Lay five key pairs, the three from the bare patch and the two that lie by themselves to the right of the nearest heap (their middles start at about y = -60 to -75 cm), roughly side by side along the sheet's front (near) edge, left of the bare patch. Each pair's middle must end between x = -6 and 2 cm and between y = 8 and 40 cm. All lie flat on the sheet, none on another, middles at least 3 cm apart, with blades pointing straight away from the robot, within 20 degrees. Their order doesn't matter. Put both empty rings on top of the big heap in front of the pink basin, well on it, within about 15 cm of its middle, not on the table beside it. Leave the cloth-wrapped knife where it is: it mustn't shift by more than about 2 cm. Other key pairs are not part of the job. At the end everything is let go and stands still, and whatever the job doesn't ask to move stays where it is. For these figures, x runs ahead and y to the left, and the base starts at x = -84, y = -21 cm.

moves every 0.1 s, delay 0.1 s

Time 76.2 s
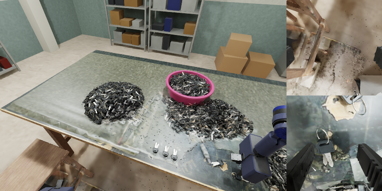C542 R605657302501600501538499592044e673550265 L391728308500586552600500501083e387645186 E500542

R504500493e504497495
hold
hold
hold
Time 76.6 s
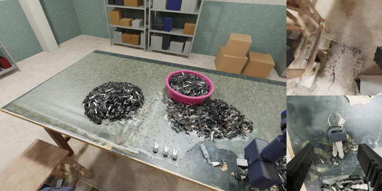C542 R606657300500600500537500593044e675549262 L391728308500586552600500501083e387645186 E500542

hold
R500506500
R499512501
R499514501
R499514501
R499514501
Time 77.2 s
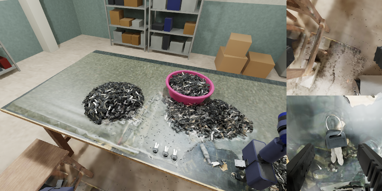C542 R605661301500600500537500593044e674550263 L391728308500586552600500501083e387645186 E500542

R499513501
R499510501
R499507500
R499505500
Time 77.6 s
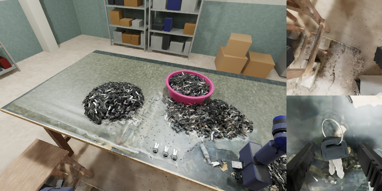C542 R605666301500600500537500593044e673553265 L391728308500586552600500501083e387645186 E500542

R500503500500500500472
R500501500500500499472
R500500500500500499484
R500500500500500500489
